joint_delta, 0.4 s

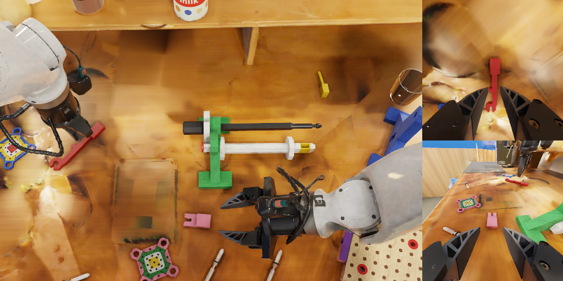R joints 13 -61 -77 -118 67 -34 -11, 263 -3 38, 10 85 -52, 99 -12 0, 45. L joints -29 -68 84 -79 -110 32 -28, 455 313 50, -2 1 -100, -63 -77 0, 33. Camera 94 39 784, 42 -1 -91, -4 -100 0

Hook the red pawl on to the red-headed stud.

R500500500500500500500501 L536498491519492489513499
